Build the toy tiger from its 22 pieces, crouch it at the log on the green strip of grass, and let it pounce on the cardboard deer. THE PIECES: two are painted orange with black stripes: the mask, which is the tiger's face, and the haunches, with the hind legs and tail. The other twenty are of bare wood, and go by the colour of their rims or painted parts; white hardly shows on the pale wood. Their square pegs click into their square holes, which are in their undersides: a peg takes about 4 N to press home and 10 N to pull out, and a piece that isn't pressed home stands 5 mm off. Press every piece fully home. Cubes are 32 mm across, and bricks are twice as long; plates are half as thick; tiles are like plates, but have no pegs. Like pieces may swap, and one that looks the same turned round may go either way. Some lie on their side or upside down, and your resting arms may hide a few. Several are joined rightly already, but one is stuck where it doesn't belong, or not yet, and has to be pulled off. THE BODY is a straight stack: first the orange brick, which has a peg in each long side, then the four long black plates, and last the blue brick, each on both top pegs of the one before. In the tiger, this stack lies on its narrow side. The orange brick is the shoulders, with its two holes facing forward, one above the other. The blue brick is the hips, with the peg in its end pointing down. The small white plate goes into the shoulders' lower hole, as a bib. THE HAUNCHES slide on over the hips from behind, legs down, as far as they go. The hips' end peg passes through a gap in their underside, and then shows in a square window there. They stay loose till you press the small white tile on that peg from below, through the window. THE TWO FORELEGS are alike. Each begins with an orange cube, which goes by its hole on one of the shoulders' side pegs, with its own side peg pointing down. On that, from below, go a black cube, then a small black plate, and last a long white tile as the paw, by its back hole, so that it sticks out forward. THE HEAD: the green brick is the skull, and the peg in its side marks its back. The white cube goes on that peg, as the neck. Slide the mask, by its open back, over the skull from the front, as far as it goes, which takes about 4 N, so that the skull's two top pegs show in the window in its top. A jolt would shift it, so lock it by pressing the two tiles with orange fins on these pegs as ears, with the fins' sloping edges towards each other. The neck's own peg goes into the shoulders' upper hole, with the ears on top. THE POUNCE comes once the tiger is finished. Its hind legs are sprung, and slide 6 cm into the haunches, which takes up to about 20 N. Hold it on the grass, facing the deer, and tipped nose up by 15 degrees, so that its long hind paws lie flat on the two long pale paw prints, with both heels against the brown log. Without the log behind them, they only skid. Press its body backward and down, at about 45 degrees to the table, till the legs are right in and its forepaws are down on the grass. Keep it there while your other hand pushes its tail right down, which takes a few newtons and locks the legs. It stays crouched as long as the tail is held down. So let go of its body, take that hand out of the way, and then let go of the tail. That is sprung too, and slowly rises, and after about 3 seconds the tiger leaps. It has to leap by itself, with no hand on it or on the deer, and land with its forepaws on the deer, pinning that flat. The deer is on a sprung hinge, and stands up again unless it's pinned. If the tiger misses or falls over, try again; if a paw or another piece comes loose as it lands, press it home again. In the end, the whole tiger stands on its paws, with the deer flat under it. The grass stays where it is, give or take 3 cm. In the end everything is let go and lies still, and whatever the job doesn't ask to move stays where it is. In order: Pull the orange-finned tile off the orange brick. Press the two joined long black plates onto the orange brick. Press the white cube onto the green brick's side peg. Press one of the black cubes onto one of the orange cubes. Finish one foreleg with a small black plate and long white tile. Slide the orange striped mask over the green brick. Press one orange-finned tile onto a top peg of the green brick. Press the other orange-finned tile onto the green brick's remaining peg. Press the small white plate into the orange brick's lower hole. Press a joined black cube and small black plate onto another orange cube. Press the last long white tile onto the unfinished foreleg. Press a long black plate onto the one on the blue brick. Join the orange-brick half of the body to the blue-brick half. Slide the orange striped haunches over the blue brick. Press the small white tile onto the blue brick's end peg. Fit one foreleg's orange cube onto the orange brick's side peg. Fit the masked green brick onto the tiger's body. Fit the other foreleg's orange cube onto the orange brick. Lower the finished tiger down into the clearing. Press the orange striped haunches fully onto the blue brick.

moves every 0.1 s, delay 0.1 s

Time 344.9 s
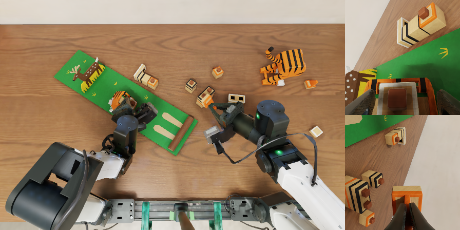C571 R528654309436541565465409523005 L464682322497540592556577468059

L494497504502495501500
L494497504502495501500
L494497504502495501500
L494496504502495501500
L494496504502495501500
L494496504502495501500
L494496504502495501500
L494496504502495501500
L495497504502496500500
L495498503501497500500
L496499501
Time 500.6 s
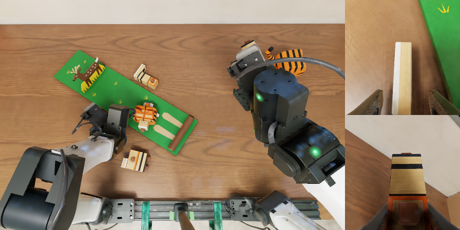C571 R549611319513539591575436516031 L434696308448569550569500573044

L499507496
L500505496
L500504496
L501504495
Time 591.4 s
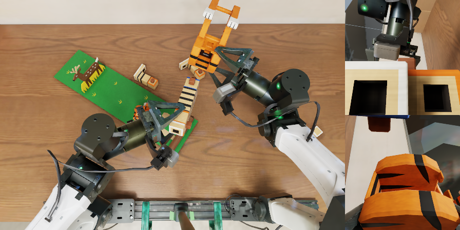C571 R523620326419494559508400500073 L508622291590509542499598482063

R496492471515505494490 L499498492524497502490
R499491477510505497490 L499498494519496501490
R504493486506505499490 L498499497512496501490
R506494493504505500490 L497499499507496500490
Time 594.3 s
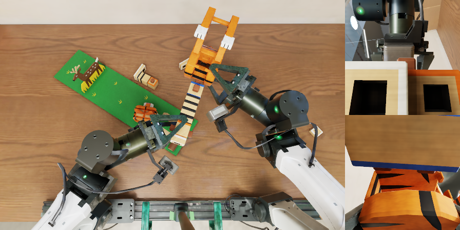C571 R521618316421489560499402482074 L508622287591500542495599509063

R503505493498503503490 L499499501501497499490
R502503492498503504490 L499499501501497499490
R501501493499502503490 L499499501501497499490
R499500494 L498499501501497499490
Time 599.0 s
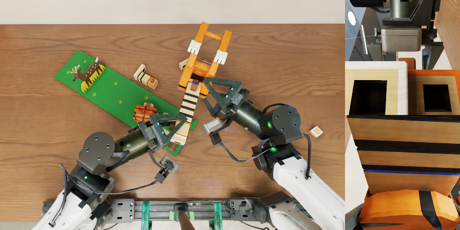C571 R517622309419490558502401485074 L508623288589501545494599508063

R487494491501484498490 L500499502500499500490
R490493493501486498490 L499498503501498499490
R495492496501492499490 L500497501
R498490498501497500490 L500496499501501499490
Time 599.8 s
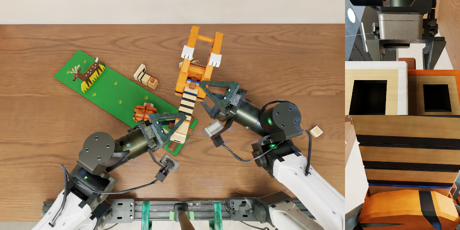C571 R515622307414491550502401485074 L507623289588501547494599509063

R494516492496494497490 L497470499510499495490
R494520492495494497490 L497466497511499495490
R494520492494494497490 L497467497511499495490
R494521492493494497490 L497467498511499495490
R494520491492494498490 L497467498511499495490
R494520491491494498490 L497467498511499495490
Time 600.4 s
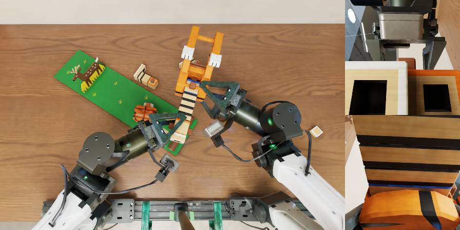C571 R515621307414490550502401484074 L507623289588501547494599509063

R493518491491494498490 L497471499509498495490
R493514491491494499490 L497475500508498496490
R494506489494494500490 L495487505504496498490
R495498488497496500490 L494497510500494499490
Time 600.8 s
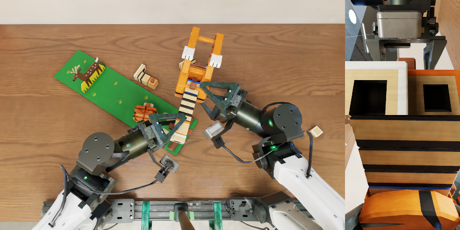C571 R515621306414491550503401487073 L507623289589500547495599509063

R494500485498496500490 L494497509500494499490
R494501484499496500490 L495497508500494499490
R493504484499496500490 L495499509499494500490
R492505482498495499490 L495499509499494500490
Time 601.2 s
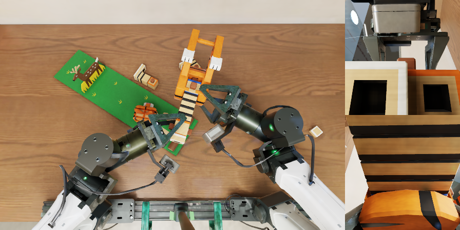C571 R515620303414490550504401487073 L507622288589499546495599511063

R493505484498497499490 L496499508499495500490
R495504487499499500490 L497499505499497500490
R493504485499496499490 L496499508499495499490
R489505481499492499490 L494499512499492499490
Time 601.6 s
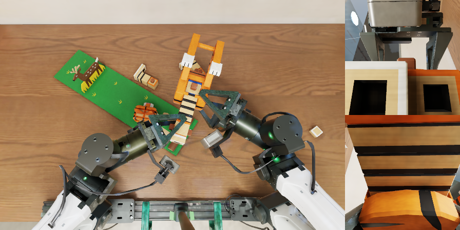C571 R514620301416490553504401487073 L508622288589499545495599511063

R486506476499487498490 L491499516499490499490
R482508470499482498490 L489499520499487500490
R479508463499478497490 L486499524499484500490
R476509456498474497490 L484498528499482499490
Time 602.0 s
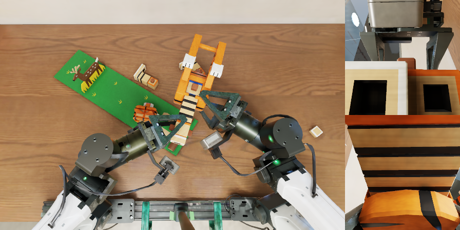C571 R515620300416490554504401486073 L508622288589499545496599511063

R476509457498474497490 L484498528499482499490
R476509458498474497490 L484499528499482499490
R482508470498481497490 L488499522499486500490
R487506482498488498490 L492500515499490500490
R490506486498490499490 L494500513499492500490
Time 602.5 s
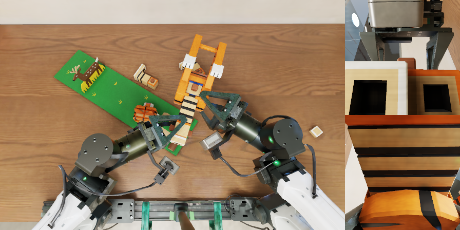C571 R515620300417490554504401486073 L508622288590499544496599511063

R492505490498493499490 L495500510499494500490
R493505491498494499490 L496500509499494500490
R494505493498495499490 L496500508499495500490
R494505493498495499490 L496500508499495500490
R494505493498495499490 L496500508499495500490
R494505493498495499490 L496500508499495500490
R494505493498495499490 L496500508499495500490
R494505493498495499490 L496500508499495500490
R494504493498495499490 L496500508499495499490
R494503493498495500490 L497499508499495499490
R495503493499495500490 L497499507500495499490
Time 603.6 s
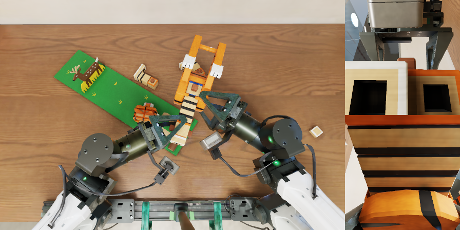C571 R515621300417490554503401487073 L508622288590499545495599511063

R495503493499495500490 L497499507500495499490
R495503493498495500520 L497499507499495500490
R494503493498495500520 L497499507499496500490
R495503494499495500516 L497499507500496499490
R502503503 L500496501
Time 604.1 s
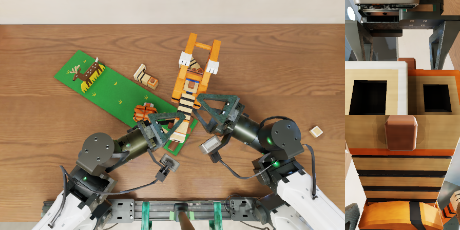C571 R512621297413490549504401487092 L507623290587501549494599509063

R504503506498503500500 L502495497501503499490
R505503508498504500500 L503497495500504499490
R505503509498505500500 L503497494500504499490
R505503509498505500500 L503497494500504499490
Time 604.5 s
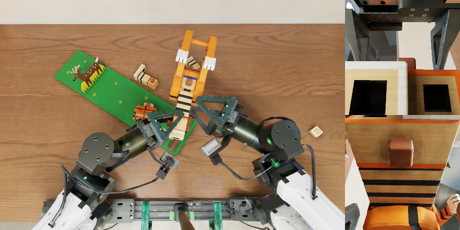C571 R512621296412490546504401487092 L506623291586500552494599509063

R515504504498505500500 L503497494501504499490
R525504499498505500500 L504497494501505499490
R540508504491509503500 L504497493500505499490
R550513514483514505500 L504497493500505499490
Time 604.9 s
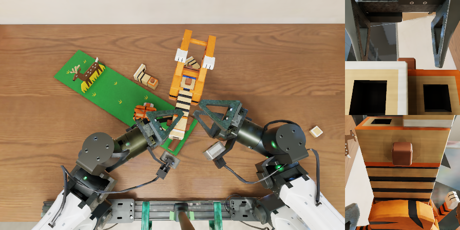C571 R515621294412491547504401487092 L506623291585500552494599509063

R552521533471521510500 L504497493501505499490
R551524546464526514500 L504496493501505499490
R554527553460530518468 L504497493500505499490
R559525556461535521468 L504497493501505499490
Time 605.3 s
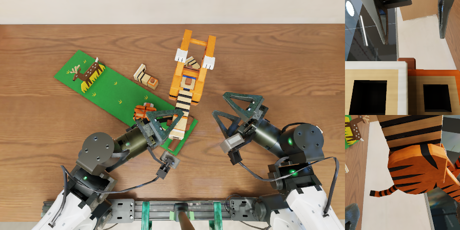C571 R531630303424503565513403520075 L506623291585500552494599509063

R565520554464539522485 L504497493501505499490
R570519551466541523500 L504497493500505499490
R576518544469543524500 L504497493500505499490
R578521539470545524500 L504496493501505499490
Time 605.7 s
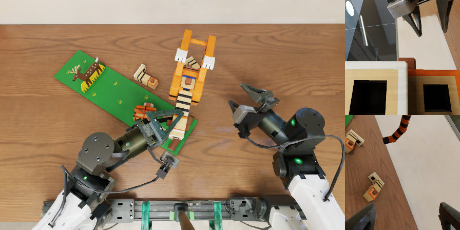C571 R549641317448523582543423548060 L506623291585500552494599509063

R580523531472546524500 L504496493501505499490
R582523526474547524500 L504496493501505499490
R585525517476549524500 L504497493501505499490
R585525511478550523500 L504497493501505499490
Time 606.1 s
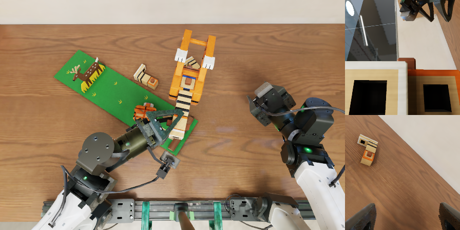C571 R567651322473541587573450546060 L506623291585500552494599509063

R585526502480551522500 L504497493500505499490
R585525496481552521500 L504497494500505499490
R584525488483553520500 L504497494501505499490
R582524483484554518500 L504497494501505499490
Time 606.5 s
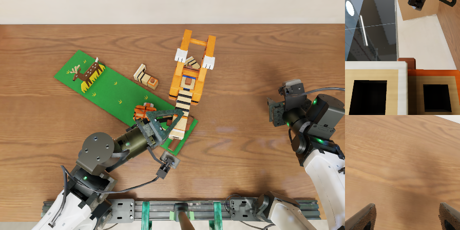C571 R589664321500562579597480516060 L506623291585500552494599509063

R579524475486555516500 L504497494500505499490
R578523469486556515500 L504497493500505499490
R572521464488554512500 L504497494500505499490
R568518463489552509500 L504497494500505499490
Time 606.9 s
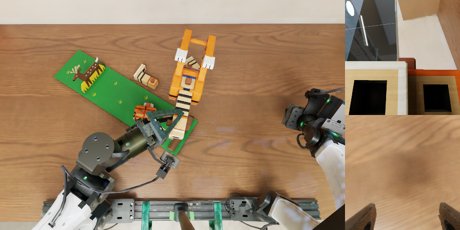C571 R608675312521579558595498469060 L506623291585500552494599509063

R559515463490547506500 L504497494500505499490
R554513464491544504500 L504497494500505499490
R547514475494534501500 L504497494500505499490
R542516484496526499500 L503497494501504499490
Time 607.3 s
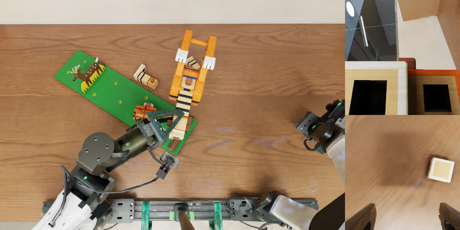C571 R621682300531588537574502433060 L506623291586500551494599509063

R535515493497517497500 L502497496
R530512497497512496500 L501497498
R525505498498509496500 L500498498
R523499497498508496500
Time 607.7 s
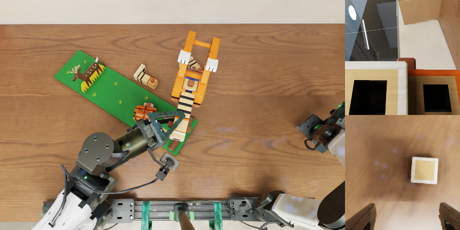C571 R626689299533589530565501424060 L507622290587500549495599510063

R522496497499507495500
R522495497499507495500
R521497496498507496500
R520497495498507496500
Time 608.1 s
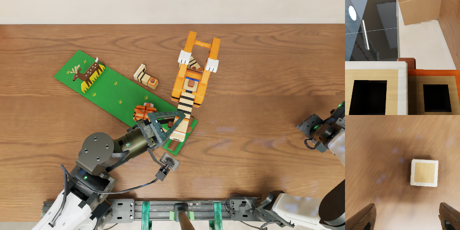C571 R626689299534589531565502424060 L507622290587500549495599510063

R520497495498507496500
R520497495498506496500
R520497495498506496500
R520497495498506496500
R519497496498506496500
R519497496498506496500
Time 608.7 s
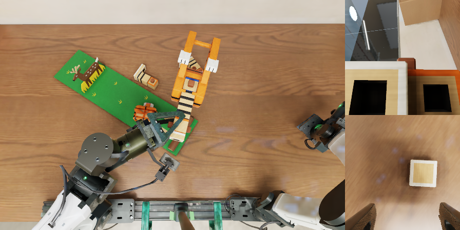C571 R628689299534589530564501423060 L507622290587499549495599510063

R515498496498505496500
R513498496498504497500
R513498497498504497500
R513498497499504497500
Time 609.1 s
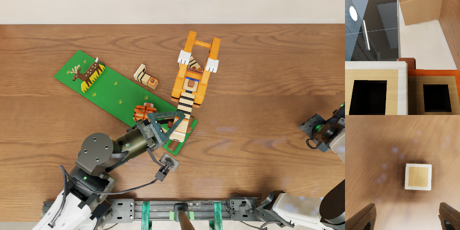C571 R628688299536589529563500422060 L507622290587499549495599510063

R513498497499504497500
R512499497498504497500
R512499497498504497500
R512499497499504497500
R512498498499504497500
R511498497499504498500
R511499497498504498500
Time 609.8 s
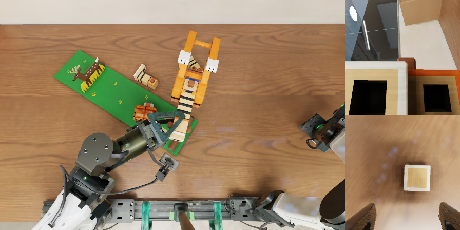C571 R629688299536589529563500422060 L507622290587499549495599510063

R511499497498504498500
R511499497499504498500
R511499497499504498500
R511499497498504498500
R511499497498504498500
R511499497498504498500
R510499496498504498500
R510499496498504498500
R510499496498504498500
R511499496498504498500
R511499496498504498500
R509499497499503498500
R508500497499503498500
R507500497499503498500
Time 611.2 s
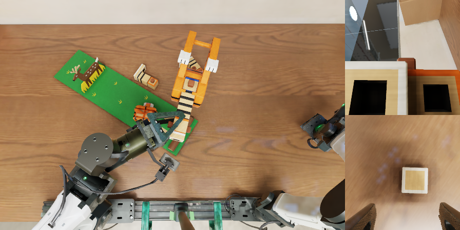C571 R630688299537589528562499422060 L507622290587499549495599510063

R507500497499502498500
R507500497
R507500497
R507500497
R507500498
R505500498
R504500499
R503499500
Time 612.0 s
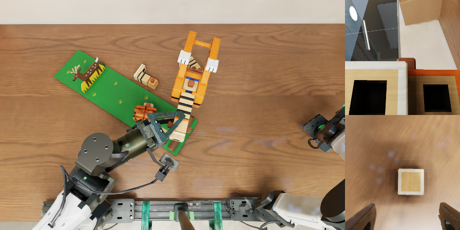C571 R631688298538588528561499421060 L507622290587499549495599510063

R503500500
R503500500
R503500500
R503500500
R503500500
R502499500
R502498500
R502498501
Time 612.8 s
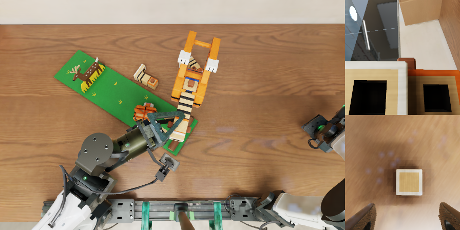C571 R631689298538588527561498420060 L507622290587499549495599510063

R502498501
R501498501
hold
R501498501
R501498501
R506504504
R511509506
R512515507
R510517506
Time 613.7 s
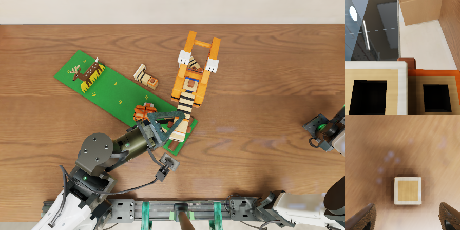C571 R634691299539588527559498420060 L507622290587499549495599510063

R507515506
R505512505
R502506504
R500502503
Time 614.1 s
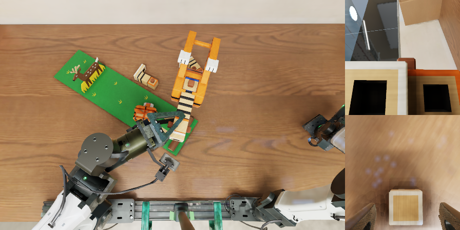C571 R636696300539588526559497420060 L507622290587499549495599510063

R500499503
R500499503
R500499503
R499500502
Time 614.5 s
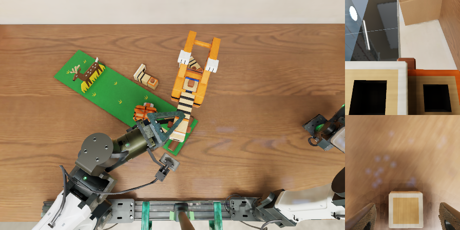C571 R637696300540588526559497420060 L507622290587499549495599510063

R499500502
R499500502
R499500502
R499500502
R499500502
hold
R499500501500499501460 L501508510496495502490
R499500501500500501460 L503515519493490504490
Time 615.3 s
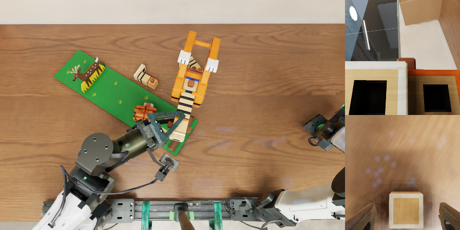C571 R637696301539588526560497420049 L507622290587499549495599510063

R499500500500500501462 L503533534488479510490
R499501499500500501470 L502544544484471514490
R499490499500500501470 L496551547486463520490
R499479499500500501470 L488554547489458524490
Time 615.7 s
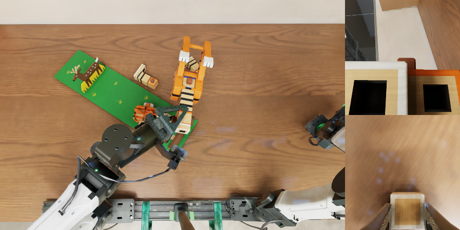C571 R637695301538589526560497420031 L509638300573523564479597490063

R490467514503496501490 L480549539495457527490
R483456529508491501490 L474543532500458529490
R468457548513484504490 L473530523505462529490
R453465559516479507490 L473520516508466528490
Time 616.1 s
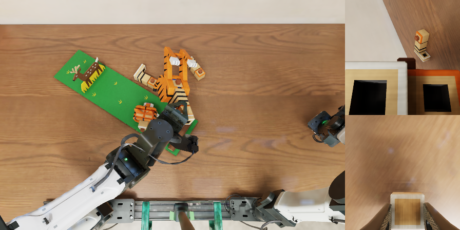C571 R634689304534590528564500423031 L506655308541545580458587473063

R440472559515476510490 L475510510510472524490
R433474555514476512490 L477504506511476522490
R429473550514476513490 L480500504510481518490
R426472546513476515490 L484499502509484515490
